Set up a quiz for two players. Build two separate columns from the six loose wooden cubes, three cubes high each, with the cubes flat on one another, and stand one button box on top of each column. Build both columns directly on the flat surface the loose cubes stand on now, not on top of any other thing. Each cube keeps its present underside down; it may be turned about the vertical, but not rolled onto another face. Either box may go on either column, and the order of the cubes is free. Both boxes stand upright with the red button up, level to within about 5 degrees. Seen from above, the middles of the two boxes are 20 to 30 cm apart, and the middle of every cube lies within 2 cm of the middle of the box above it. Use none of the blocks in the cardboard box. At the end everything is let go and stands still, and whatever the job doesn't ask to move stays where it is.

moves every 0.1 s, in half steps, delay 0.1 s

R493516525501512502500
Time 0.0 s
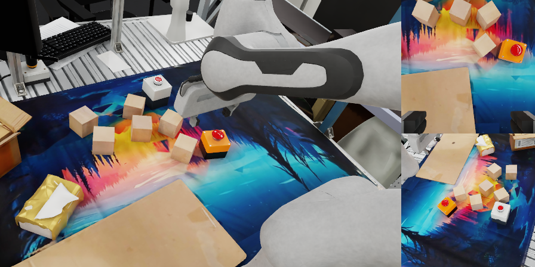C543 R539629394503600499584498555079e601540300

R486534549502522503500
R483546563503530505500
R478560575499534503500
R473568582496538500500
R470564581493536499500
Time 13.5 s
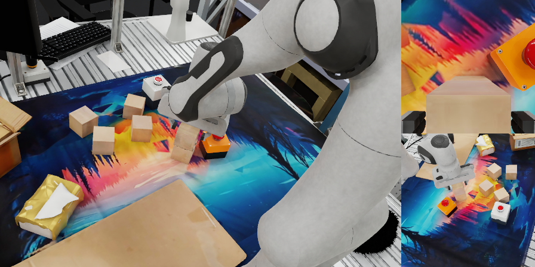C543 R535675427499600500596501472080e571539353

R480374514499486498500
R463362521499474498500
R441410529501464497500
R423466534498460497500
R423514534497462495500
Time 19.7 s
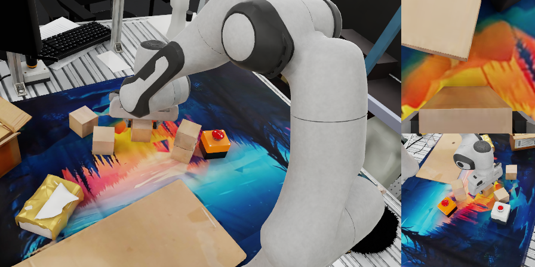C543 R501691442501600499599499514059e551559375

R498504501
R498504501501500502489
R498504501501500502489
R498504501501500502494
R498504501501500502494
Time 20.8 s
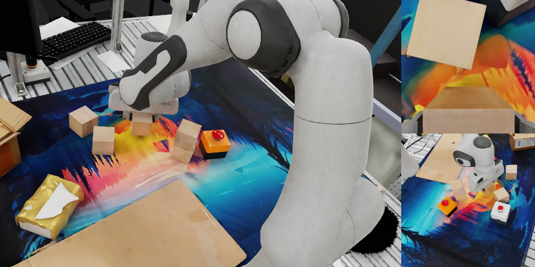C543 R500683444500600501599500514059e552556373

R482360561496516500500
R475418578496526500500
R471468587494532501500
R469506584494532501500
R472524564492526502500
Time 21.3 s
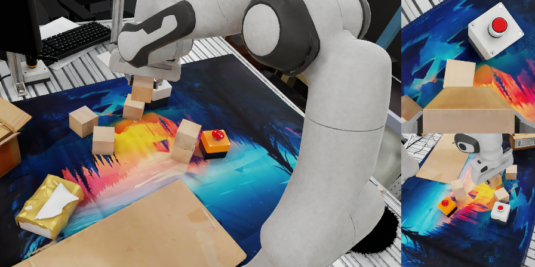C543 R496661458501600504600499500059e555553370

R474540544492518502500
R480542525490512503500
R485538513490508503500
R487530510492506502500
R491522508493506504500
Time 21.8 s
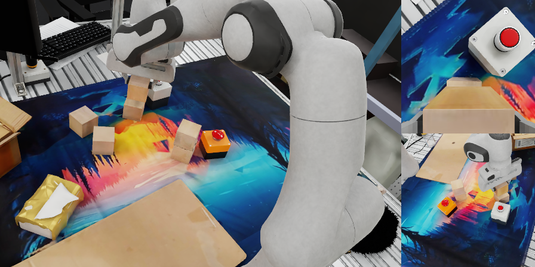C543 R494669464502600503600498493059e551560376

R491516508493506504500
R490514506494506506500
R490512506496506505500
R490514506496504505500
R491512505496504505500
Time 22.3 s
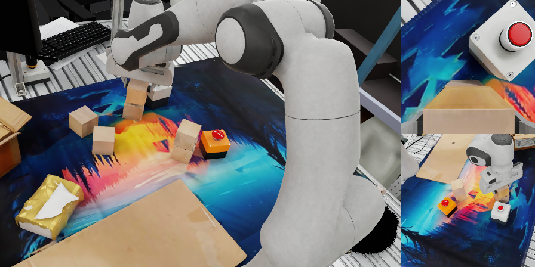C543 R494673465503600502600497492059e549563378

R491508505497504506500
R490502503497504506500
R492498502497504506500
R491496500497504506500
R491494500497504506500
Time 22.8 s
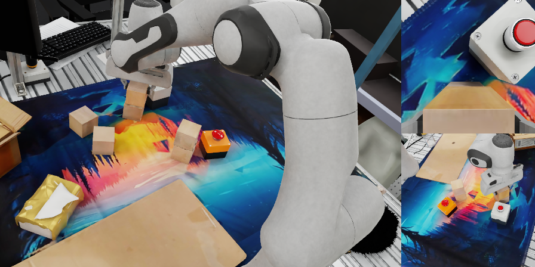C543 R493675466503600502600497491059e549564379

R491494500497504506500
R491496500496504505500
R493496499496502505500
R493496499496502505500
R493496499496502505500
R493496499496502505500
R493496499496502505500
R494496501496502505500
R497498499
R500498500
hold
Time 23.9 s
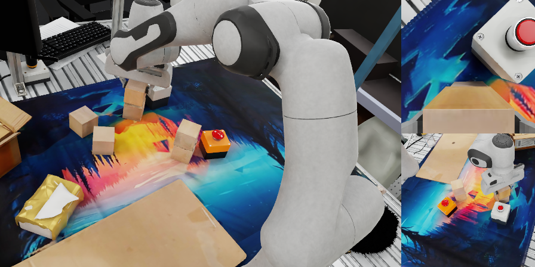C543 R492675466501600501599500489059e549564379

hold
R502510499
R501522497
R502520499
R500514500
R500506500498496501521
R500500500498496501521
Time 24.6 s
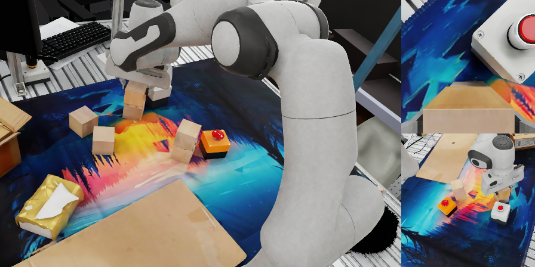C543 R493676466501600500599499489060e548565379

R499452498498496501516
R501402497
R492372470498490501500
R484356440497484499500
R478402412497482499500
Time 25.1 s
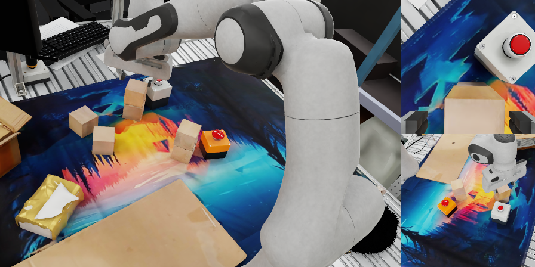C543 R490663466500600501600500492076e549561376

R476456392497482499500
R480504383497482499500
R493524405496486498500
R495532413500488500500
R492530417502488499500
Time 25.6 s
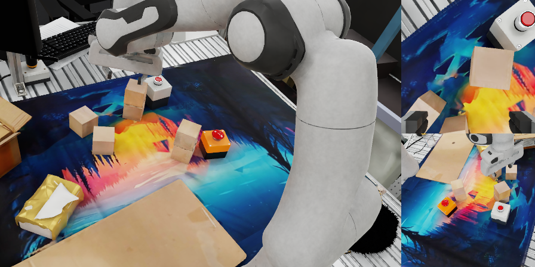C543 R483659451500600499600500500076e550554369

R487530408503486501500
R491520420503488501500
R490520416504488500500
R490522416504488500500
R490526414504488500500
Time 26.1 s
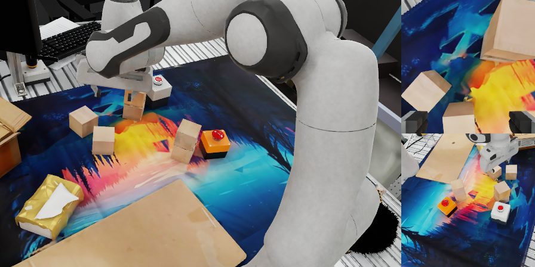C543 R478666438500600498600501508076e548554366

R493522423503490498500
R500526438505494497500
R504528454506496499500
R508530466506496499500
R508530473506496499500
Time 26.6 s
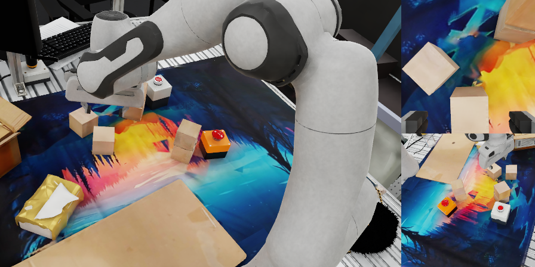C543 R475672428499600497599501512076e546553364

R508528477505496497500
R503526480505496497500
R501524481
R502524483
R502524483
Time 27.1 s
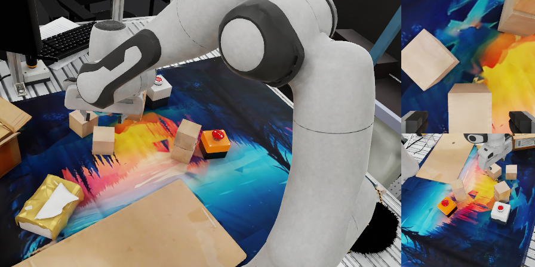C543 R475676425500600498599500514076e545554364

R502524483
R503518485
R504512486
R505506488
R506504490
